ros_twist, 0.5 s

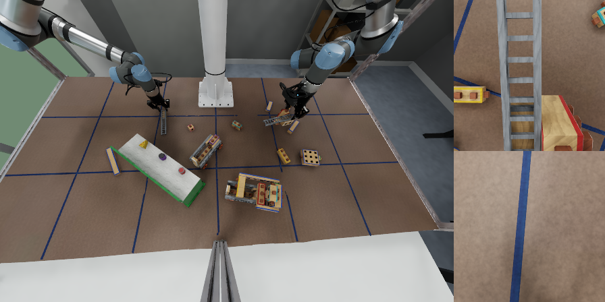R 166 -369 30, -10 -2 -99, -9 100 -1, 46. L 386 396 230, 0 0 -100, -94 -34 0, 63. Camera 857 1 809, -41 7 -91, 6 100 5

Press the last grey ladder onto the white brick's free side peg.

right_twist: {linear: {x: -0.002, y: 0.000, z: -0.011}, angular: {x: 0.00, y: 0.00, z: 0.00}}
right_gripper: {position: 0.046}
left_twist: {linear: {x: 0.000, y: 0.000, z: 0.000}, angular: {x: 0.00, y: 0.00, z: 0.00}}
left_gripper: {position: 0.023}
